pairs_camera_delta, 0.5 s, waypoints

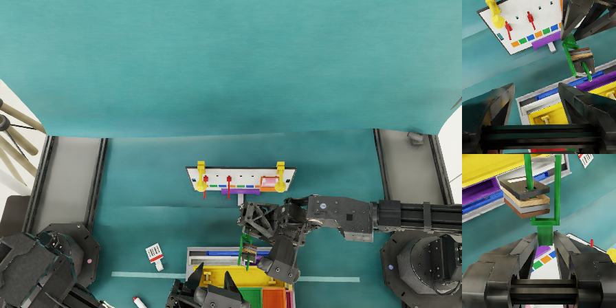R 44 174 843, -51 34 79, -83 -43 -35, 15. L -34 239 760, 12 -55 83, 93 35 9, 48. Camera 1031, -2 -42 -91

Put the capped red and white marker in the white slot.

R: position x=-4 y=+46 z=-9 rotation rx=-0.9 ry=+28.0 rz=+16.5 grip=-15 | L: position x=-114 y=-17 z=+15 rotation rx=-18.5 ry=-3.5 rz=+28.3 grip=+1
